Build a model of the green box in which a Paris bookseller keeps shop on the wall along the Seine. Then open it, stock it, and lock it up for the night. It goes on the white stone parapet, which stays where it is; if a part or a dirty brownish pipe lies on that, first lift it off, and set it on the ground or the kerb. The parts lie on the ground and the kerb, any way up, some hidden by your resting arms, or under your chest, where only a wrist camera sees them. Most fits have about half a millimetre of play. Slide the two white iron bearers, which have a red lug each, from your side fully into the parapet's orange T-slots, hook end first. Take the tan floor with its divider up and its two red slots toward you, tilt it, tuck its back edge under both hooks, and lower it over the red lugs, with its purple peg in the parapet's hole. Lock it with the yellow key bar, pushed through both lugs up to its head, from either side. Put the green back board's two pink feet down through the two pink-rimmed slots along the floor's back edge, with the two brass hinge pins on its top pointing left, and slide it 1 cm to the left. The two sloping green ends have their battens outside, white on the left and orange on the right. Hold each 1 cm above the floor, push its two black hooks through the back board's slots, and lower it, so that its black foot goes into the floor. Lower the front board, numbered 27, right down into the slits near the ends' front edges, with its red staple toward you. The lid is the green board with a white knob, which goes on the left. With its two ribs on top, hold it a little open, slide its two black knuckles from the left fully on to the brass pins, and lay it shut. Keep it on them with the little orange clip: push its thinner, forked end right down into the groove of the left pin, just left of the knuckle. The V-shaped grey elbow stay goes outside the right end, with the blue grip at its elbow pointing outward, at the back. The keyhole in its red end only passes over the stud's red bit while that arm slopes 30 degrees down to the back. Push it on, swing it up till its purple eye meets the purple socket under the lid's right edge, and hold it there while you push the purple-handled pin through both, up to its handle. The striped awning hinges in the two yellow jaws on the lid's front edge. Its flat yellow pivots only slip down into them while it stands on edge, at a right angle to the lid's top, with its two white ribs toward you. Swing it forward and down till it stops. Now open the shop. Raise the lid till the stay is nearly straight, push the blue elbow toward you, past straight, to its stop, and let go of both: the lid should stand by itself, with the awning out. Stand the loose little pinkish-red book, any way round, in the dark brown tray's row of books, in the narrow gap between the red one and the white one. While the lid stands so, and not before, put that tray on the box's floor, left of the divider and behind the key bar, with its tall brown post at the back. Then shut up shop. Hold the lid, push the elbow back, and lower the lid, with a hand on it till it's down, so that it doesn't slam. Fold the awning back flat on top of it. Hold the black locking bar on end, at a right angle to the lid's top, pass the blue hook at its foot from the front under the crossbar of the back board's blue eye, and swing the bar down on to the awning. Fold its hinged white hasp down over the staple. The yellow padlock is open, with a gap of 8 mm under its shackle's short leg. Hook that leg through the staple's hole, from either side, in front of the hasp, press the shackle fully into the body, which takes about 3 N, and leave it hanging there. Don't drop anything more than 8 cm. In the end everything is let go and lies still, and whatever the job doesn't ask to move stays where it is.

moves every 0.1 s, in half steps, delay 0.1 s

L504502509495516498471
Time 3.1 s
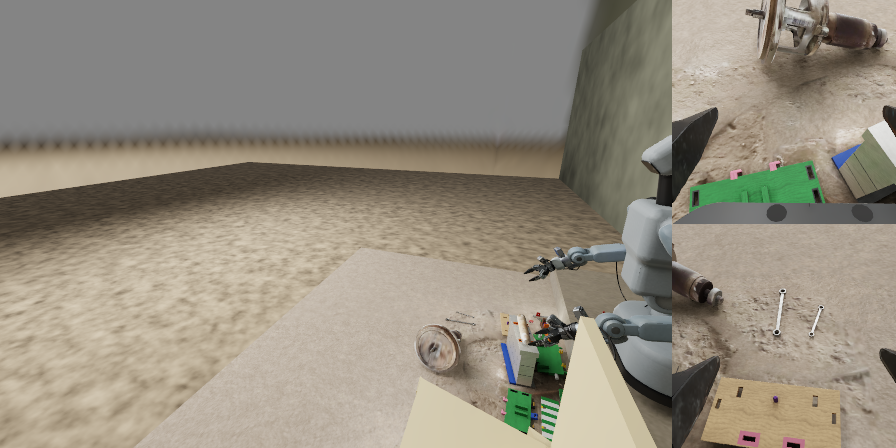C517 R780727718419556519523500597102e921662668 L707728568439557555567501574102e834670493

L511506517488530499471
L511510528486534498479
L524516544487536495495
L527518556486536498500
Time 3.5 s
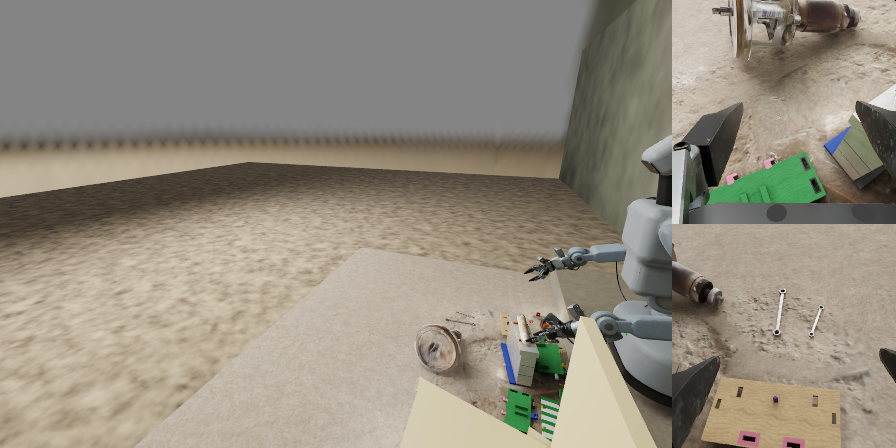C517 R780727718419556519523500597102e921662668 L710729573452562561581504559073e825667487

L530520561486534498500
L522516545492522497500
L520514546493520499500
L529520555490524498500
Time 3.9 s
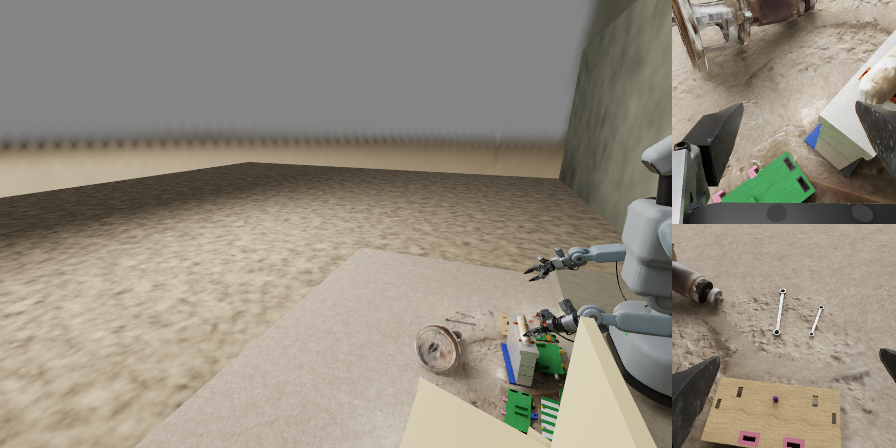C517 R780727718419556519523500597102e921662668 L715732584466568565591508541073e812666485

L528514558492524497500
L526516554492524497500e444498509
L528520558490524498500
L528518558490524498500
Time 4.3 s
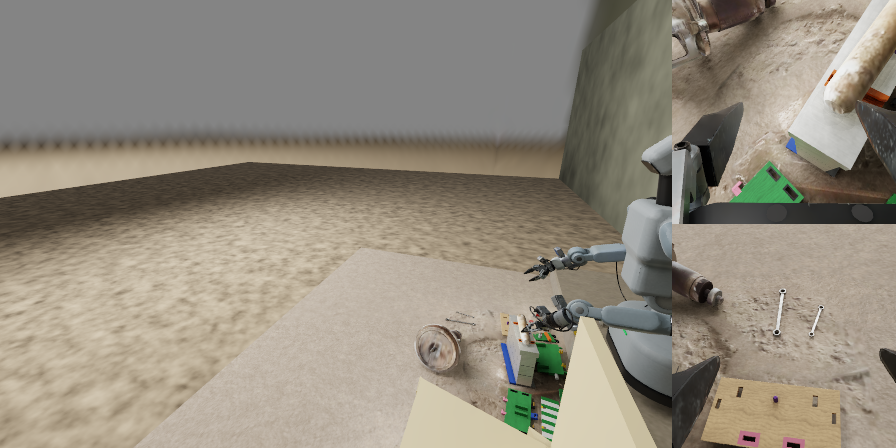C517 R780727718419556519523500597102e921662668 L720736595478573565597508524073e802666487

L530516561492526497500
L528518562490526498500
L525516555490522498500
L526514554492524497500
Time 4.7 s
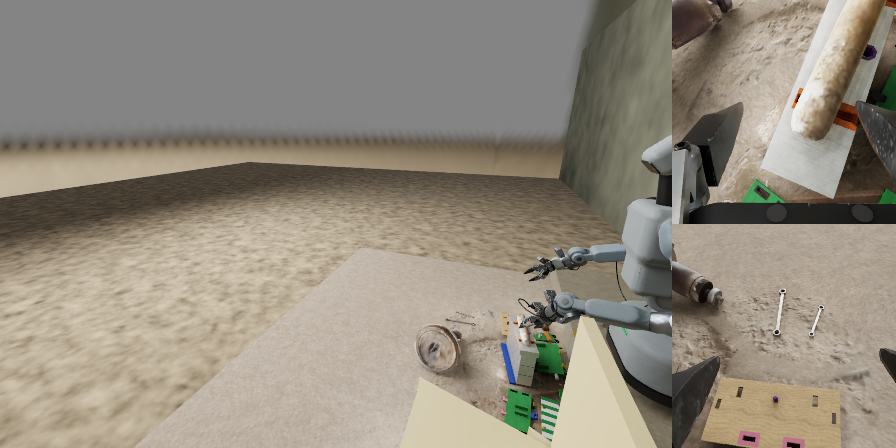C517 R780727718419556519523500597102e921662668 L726739607491577563600508505073e791668493

L524516549491524500500
L519514544493522499500
L513508527495514498500
L505506520496512500500
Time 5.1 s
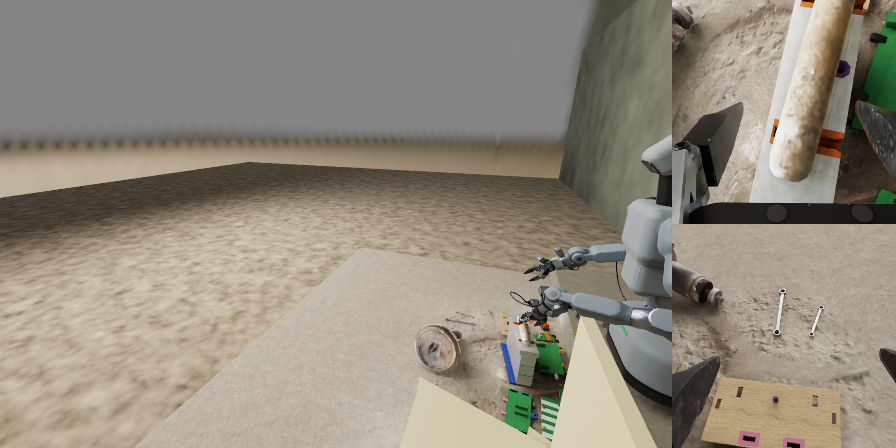C517 R780727718419556519523500597102e921662668 L731742616501581559599507489073e782670500

L510508520493516499500
L511508522495516498500
L507504519496512500500
L506506513496510500500
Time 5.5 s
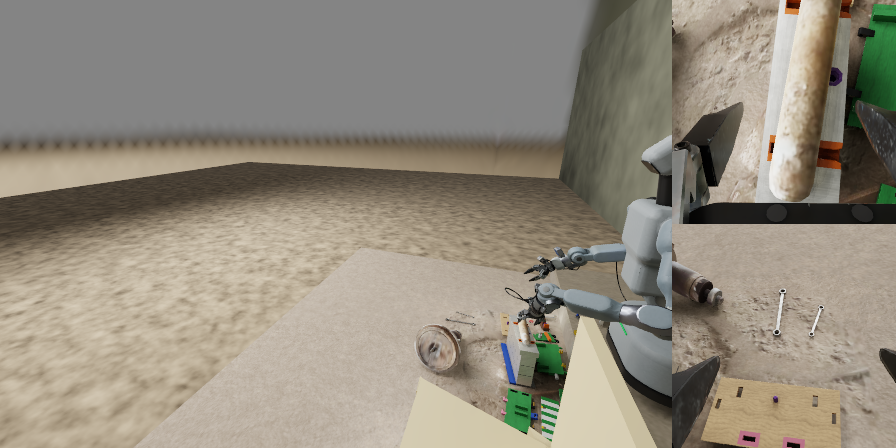C517 R780727718419556519523500597102e921662668 L733743620507583556598505479073e777670505

L505504511497508499500
L503506510495514498500
L505506511493520499500
L503504516491522500500
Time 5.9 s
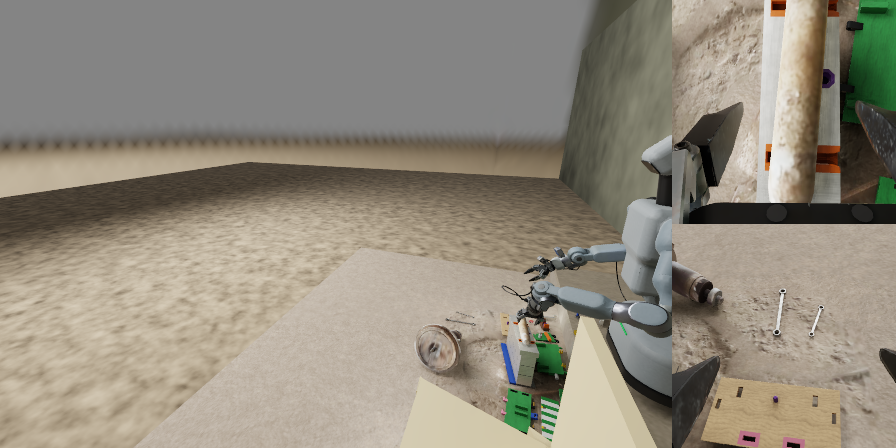C517 R780727718419556519523500597102e921662668 L735744622513585552595504470073e773669508

L502504508493514499500
L498500505
hold
hold
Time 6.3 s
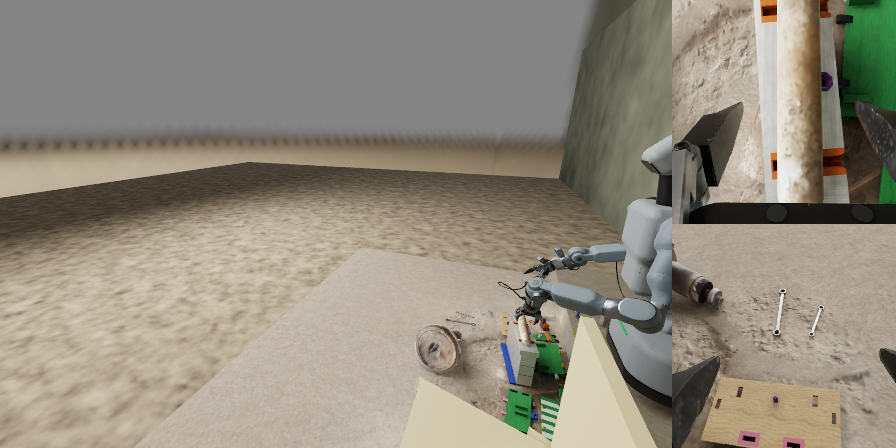C517 R780727718419556519523500597102e921662668 L735744624517586548593502463073e768668513

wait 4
L508524512
L512542521
L517546521
L510538515
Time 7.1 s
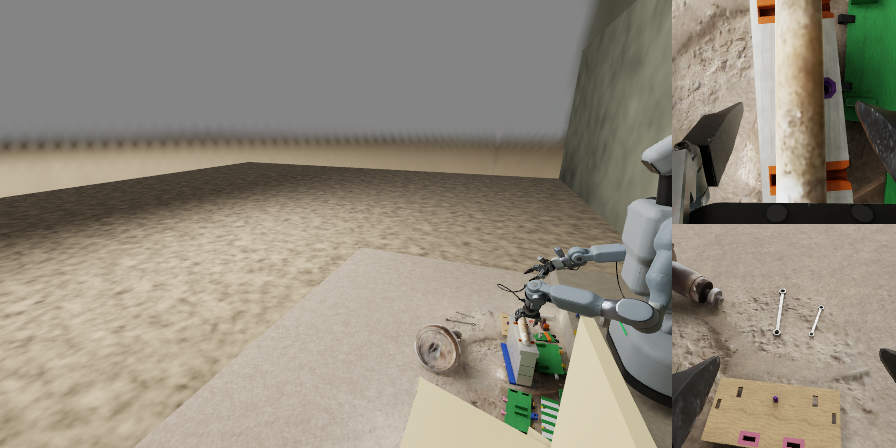C517 R780727718419556519523500597102e921662668 L736749626517586548593502462073e769670515

L504522509
L505518506
L504518507
L507518510
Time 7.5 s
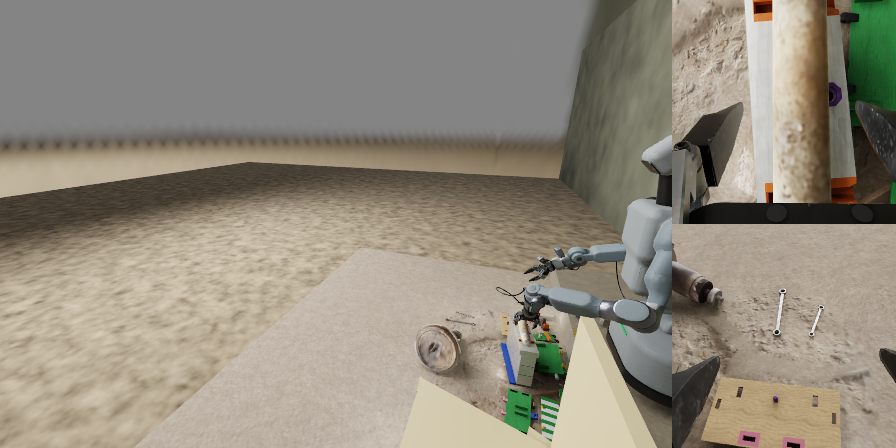C517 R780727718419556519523500597102e921662668 L737754628517586547593502462073e770672518

L504514507
L503514505
L503514505
L504514507
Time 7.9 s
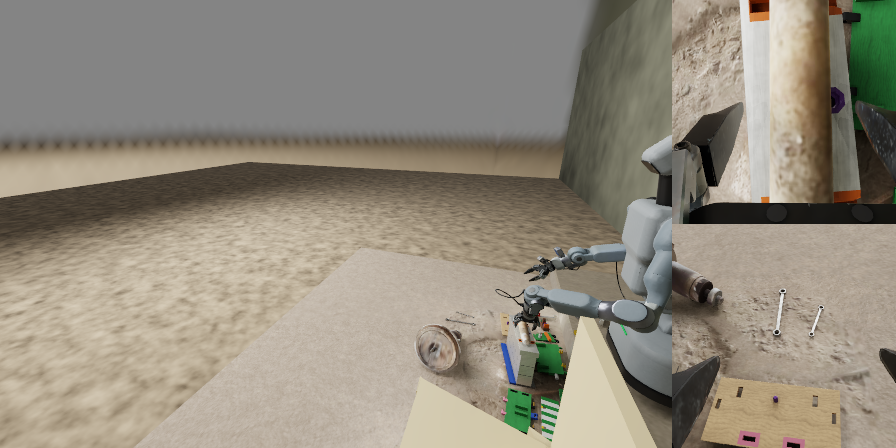C517 R780727718419556519523500597102e921662668 L738757630517586547593502462073e770673520

L504512507
L502508504
hold
hold
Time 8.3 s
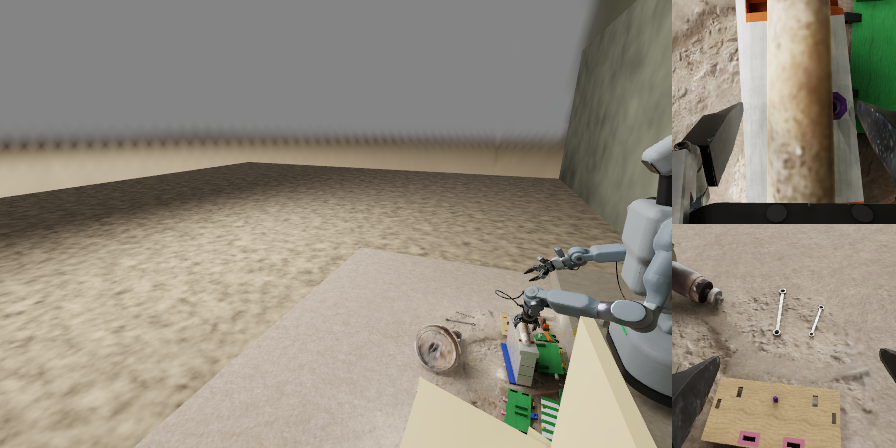C517 R780727718419556519523500597102e921662668 L738758631518586547593502462073e770673521

hold
L499500503501500502460
L501500502500500500460
L503500501502500499460
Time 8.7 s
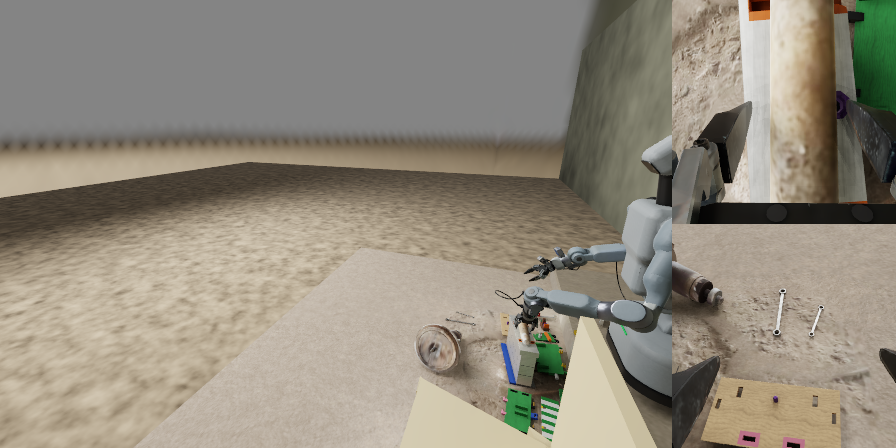C517 R780727718419556519523500597102e921662668 L738759631517586547593502462052e770673521

L503500501502500499460
L501500502500500500461
L500500500500500500461
L500500500500500500461
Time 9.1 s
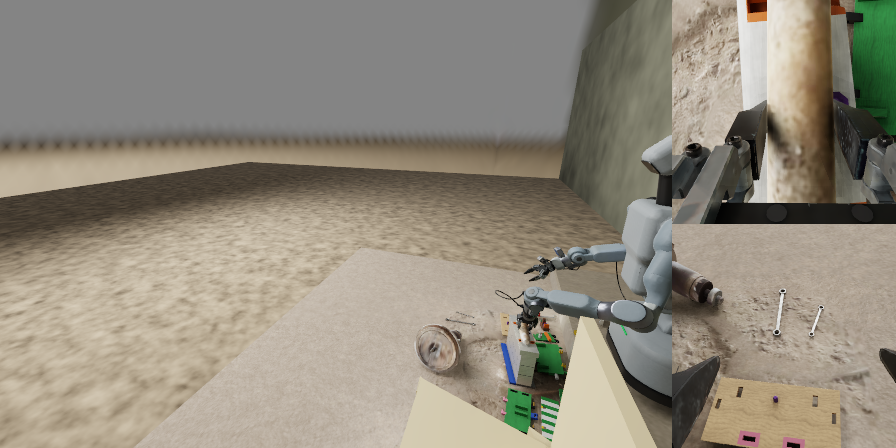C517 R780727718419556519523500597102e921662668 L738759631517586548592502462040e771673521

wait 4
L501470502
L501442502
L493434481503492501490
L487442460504482500490
L489462450503482501490
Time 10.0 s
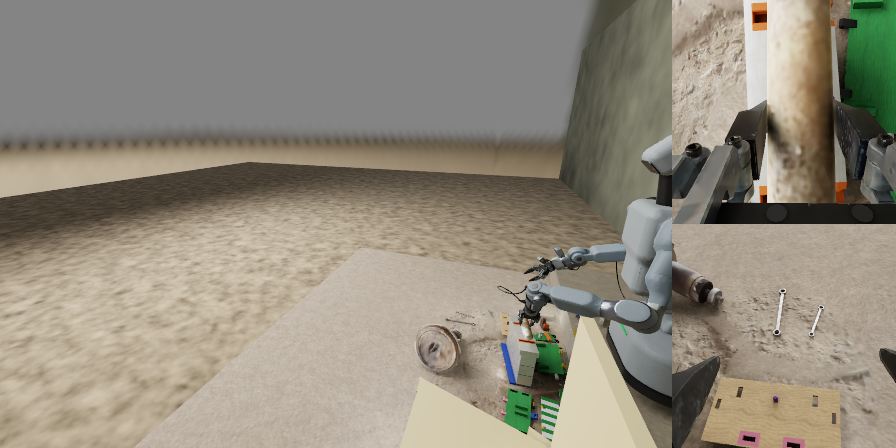C517 R780727718419556519523500597102e921662668 L738750627515587548594502466040e771671516

L492470451503482501490
L489470445503478501490
L484472435501474502490
L491480464503486501490
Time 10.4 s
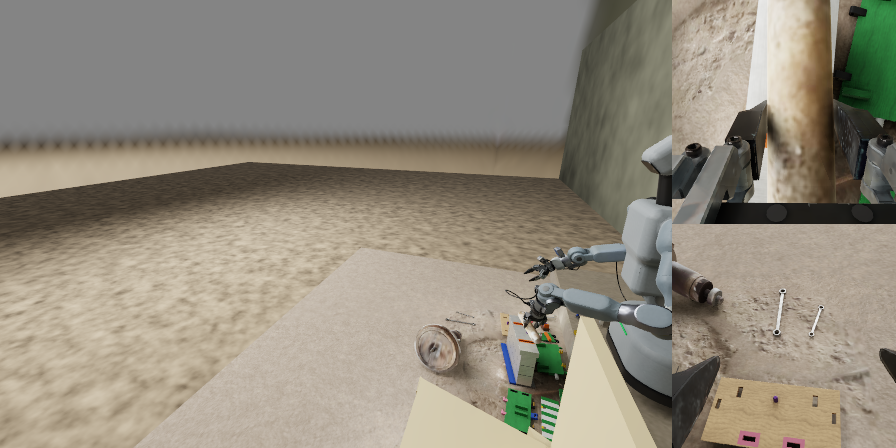C517 R780727718419556519523500597102e921662668 L735746614507587549598502482040e777669504

L492482466503486501490e535500472
L486482449503478501490e546496462
L483482433500474500490
L483486433502476499490
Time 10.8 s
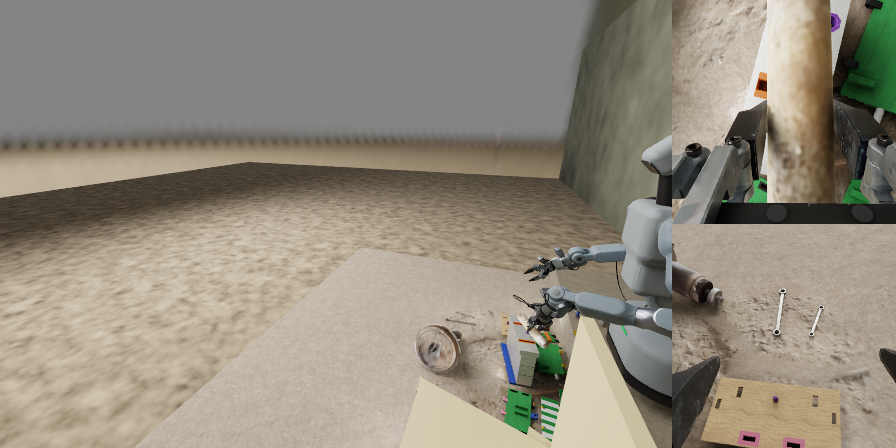C517 R780727718419556519523500597102e921662668 L733744604500587550600502496040e785667495

L480488436503476501490
L479494434501476502490
L480496436501474502490
L481500434501474502490
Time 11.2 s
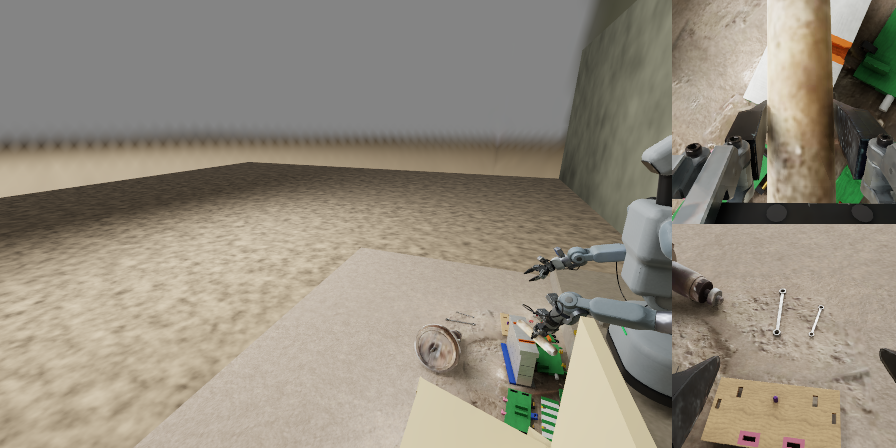C517 R780727718419556519523500597102e921662668 L729744590491587549599502514040e794665488

L482500435500476500490
L480504436502476499490
L476506436503474501490
L477510435501474502490
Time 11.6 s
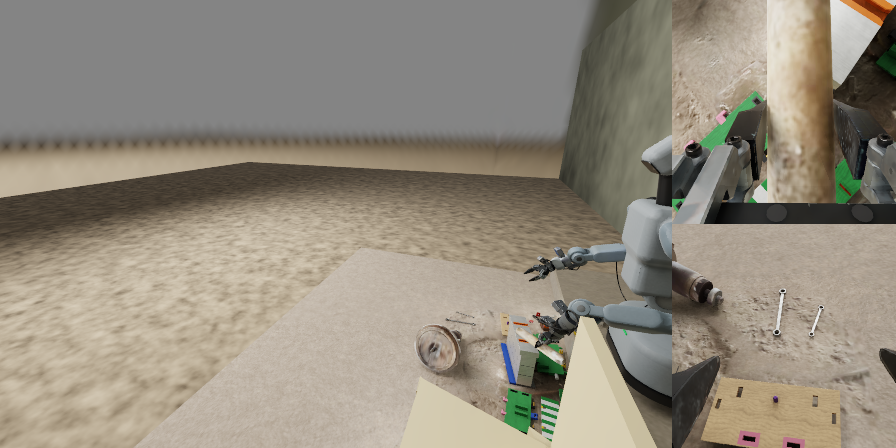C517 R780727718419556519523500597102e921662668 L725745577483587547595502531040e804663483

L477514435501474502490
L477516435500474500490
L477516434500474500490
L475518434501474502490
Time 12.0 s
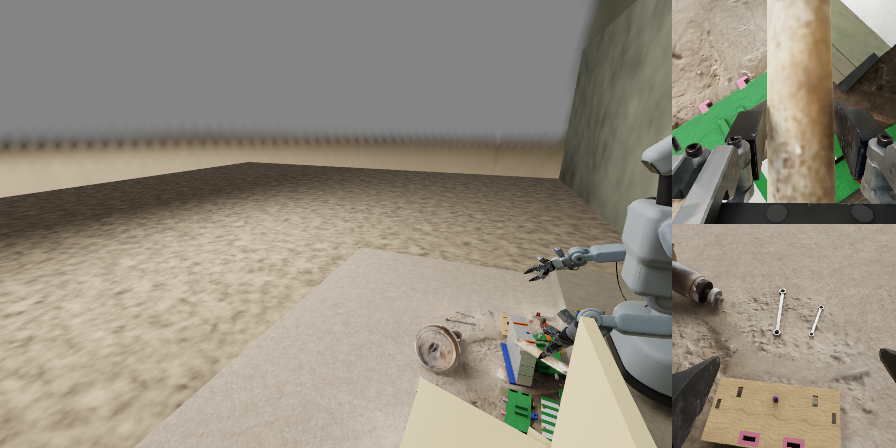C517 R780727718419556519523500597102e921662668 L721749564474587543588502548040e813664483

L477522434501474502490
L477522434502474499490e523500502
L475524434500474500490e519500502
L474526433499474503490
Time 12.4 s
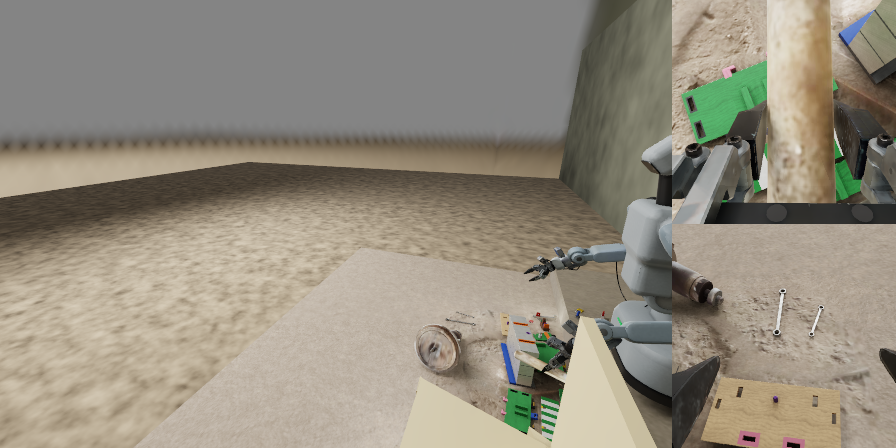C517 R780727718419556519523500597102e921662668 L717754550467587538577502564040e819665484

L478526437501474502490
L486514462502484499490
L482514462501484502490
L475522450501480502490e503504505
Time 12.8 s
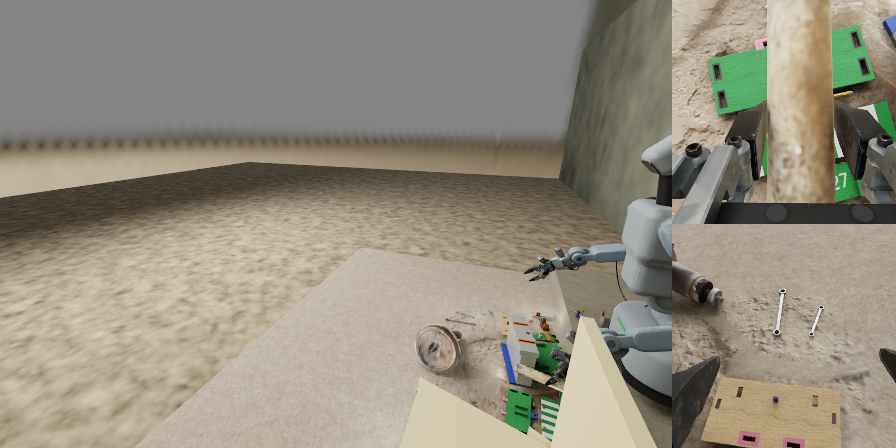C517 R780727718419556519523500597102e921662668 L714760540462587532567502574040e823667486

L476530436501474502490e503506505
L482516458501484502490
L484516463501486502490
L476522451501480502490
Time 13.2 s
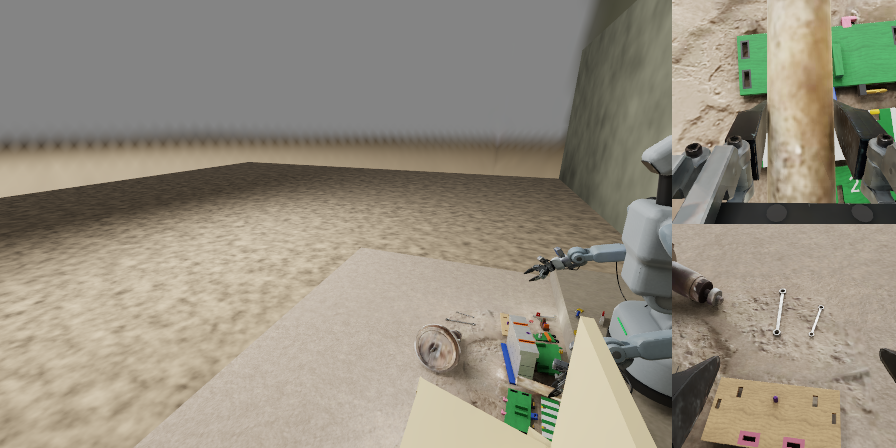C517 R780727718419556519523500597102e921662668 L711765530457587526556502583040e824668488

L474532437500474500490
L481516460501484502490
L480516463501484502490e492502502
L476524451501478502490e487506506
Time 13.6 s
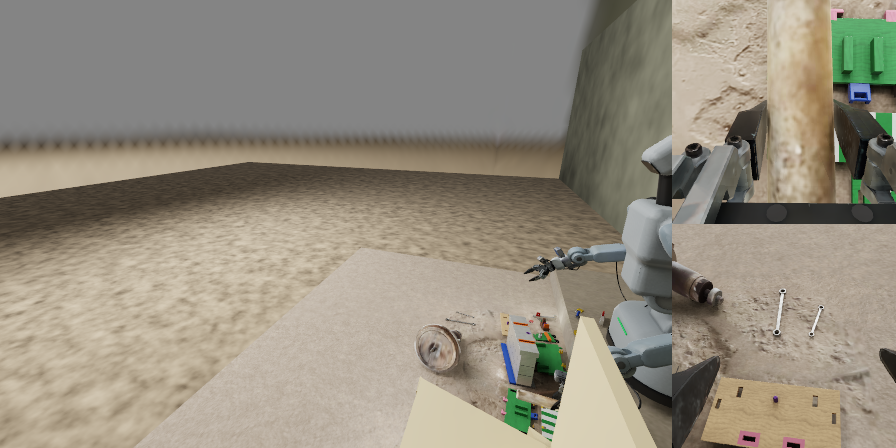C517 R780727718419556519523500597102e921662668 L708771521454587520544502590040e824671491

L478534437498476501490
L485520460501484502490
L483520461501484502490
L475526450501478502490
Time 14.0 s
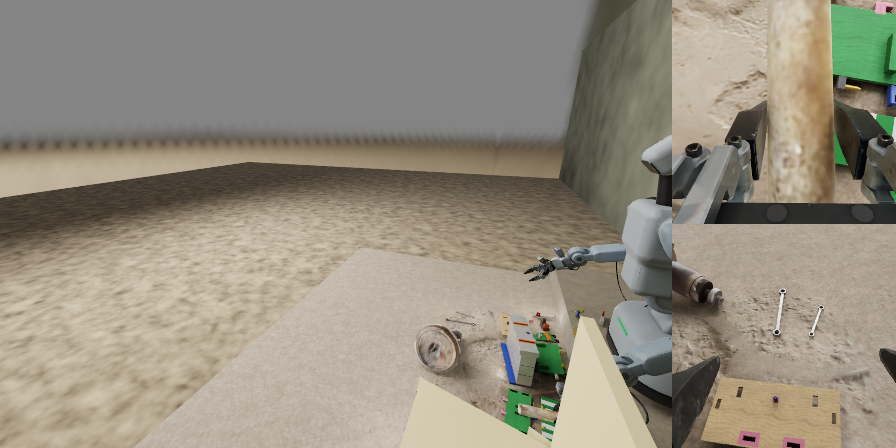C517 R780727718419556519523500597102e921662668 L705777511452587514532503595040e822673493

L476534438501474502490
L483518461501484502490e484502503
L485520460501482502490e482502500
L480528450499480503490
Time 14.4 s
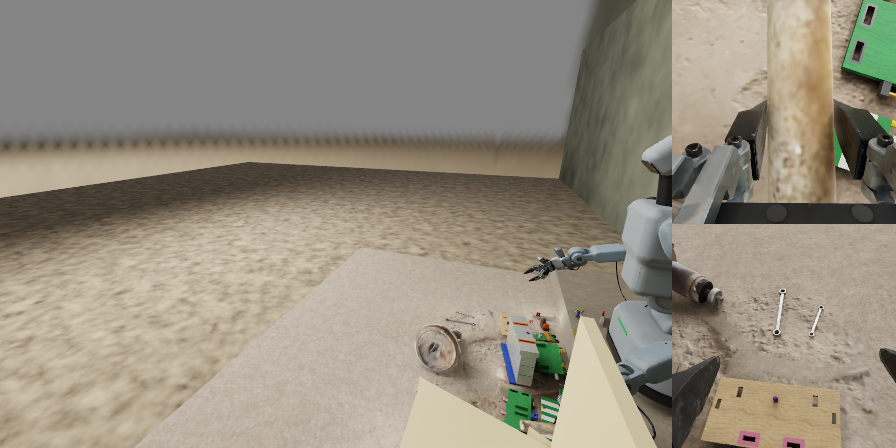C517 R780727718419556519523500597102e921662668 L702784502450587507518502598040e819675497

L485534443500478500490
L489520463501484502490
L484512468501486502490
L486514471501486502490
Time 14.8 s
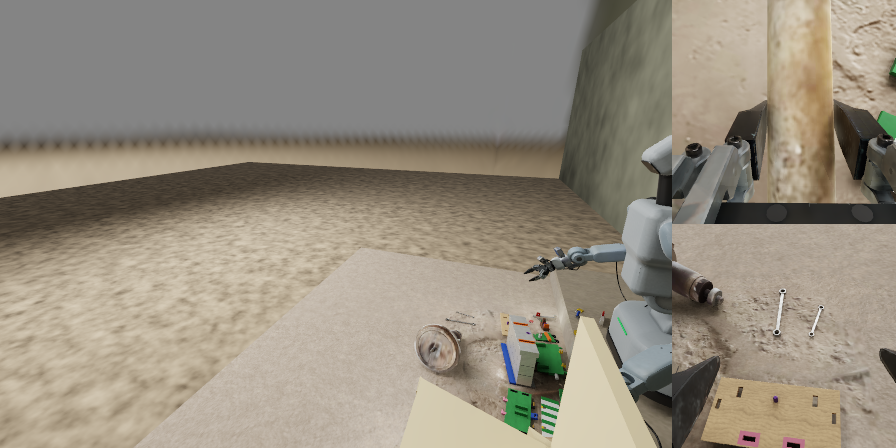C517 R780727718419556519523500597102e921662668 L701790493450587500505503600040e815677499

L485512469501486502490
L489510477501490502490
L488506479501492502490
L489504483501492502490
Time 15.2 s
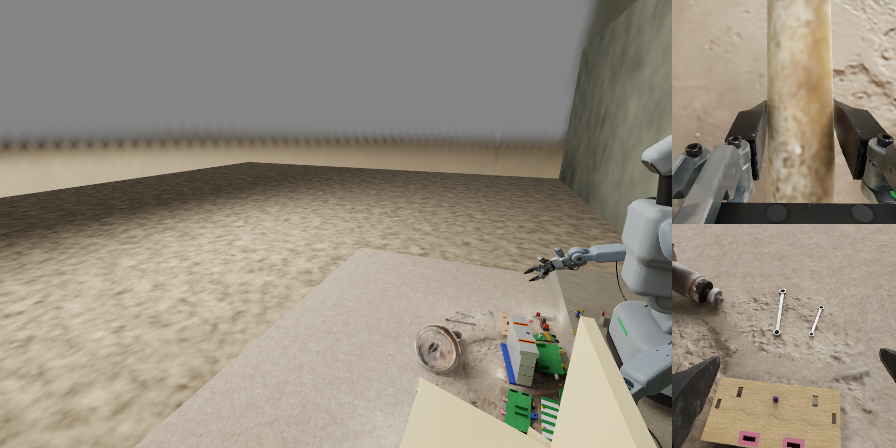C517 R780727718419556519523500597102e921662668 L700793488450587497498503600040e812678501

L489500483499494503490
L489500486499494503490e490496494
L489502486501494502490e488496493
L489502487501496502490
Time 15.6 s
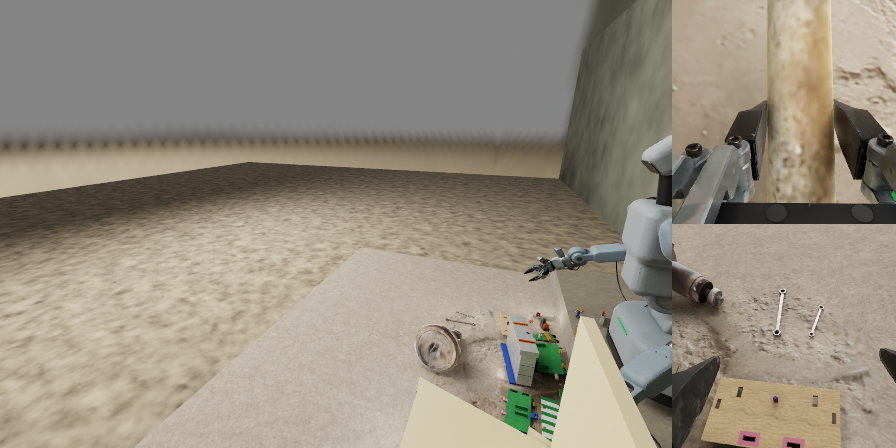C517 R780727718419556519523500597102e921662668 L699795485450587494493503600040e810678502

L491498491
L492494497
L490492498
L490492498
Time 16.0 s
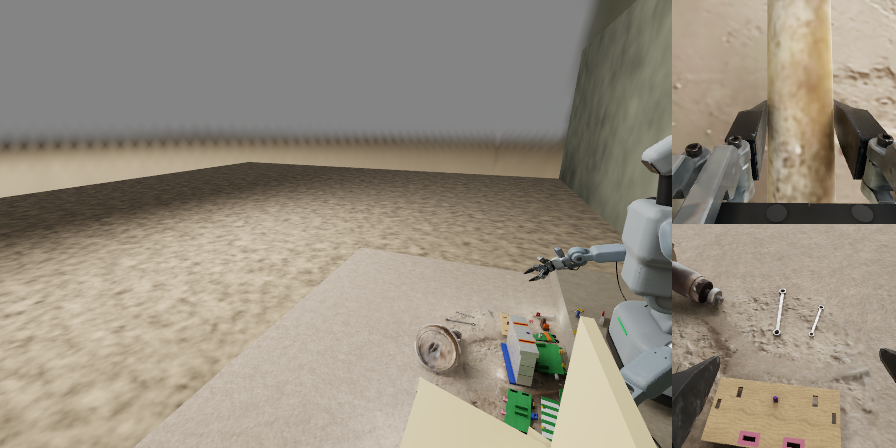C517 R780727718419556519523500597102e921662668 L699796484451587494492502600040e809678502

L490492498
L490492498
L490492498
L493494499
L493494499
L496496500
L496496502
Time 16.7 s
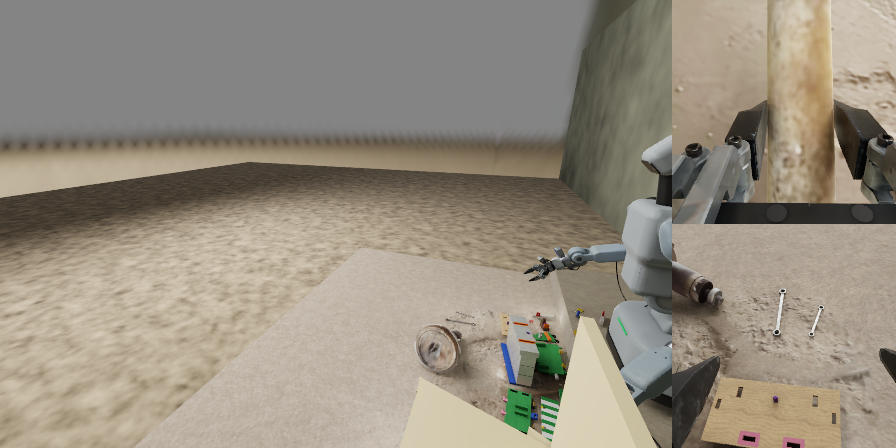C517 R780727718419556519523500597102e921662668 L699795484450586494491502600040e809678502

L496498502
hold
hold
hold
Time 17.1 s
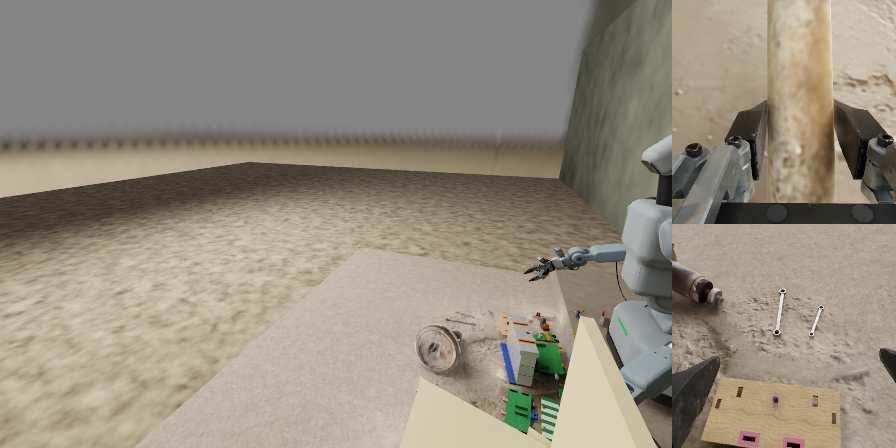C517 R780727718419556519523500597102e921662668 L698795484450586494491502600040e808678502

hold
L500520500
L500536500
L506542499
L508536498
L506522499
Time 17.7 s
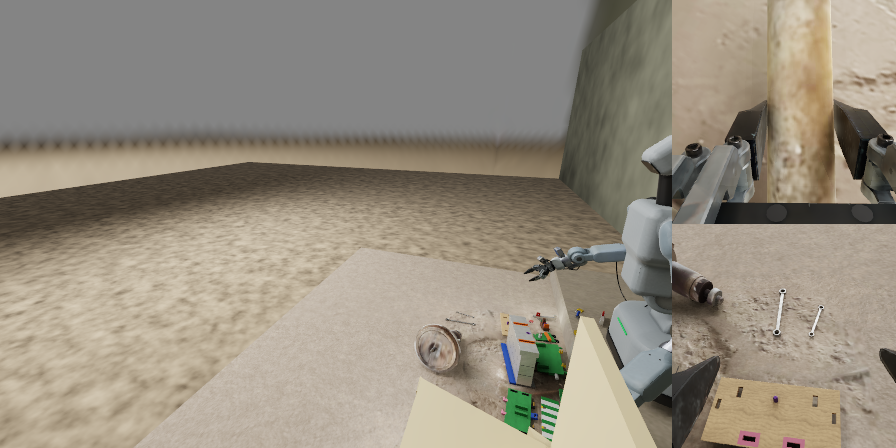C517 R780727718419556519523500597102e921662668 L697801484449586494491502600040e804679504

L505516502
L503516501
L504520503
L504520503
